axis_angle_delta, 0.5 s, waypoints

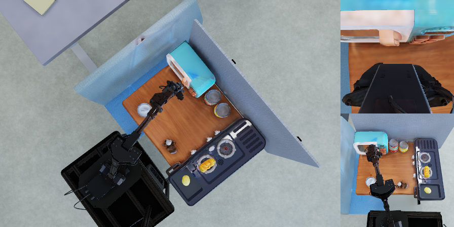R 444 92 96, 29 0 -96, -5 -100 -1, 44. Camera 322 -1 1112, 3 3 -100, 75 -66 0

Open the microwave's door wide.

position: 3.8 0.7 -0.6; rotation: -0.67 -0.43 0.61 0.3; gripper: 4.3
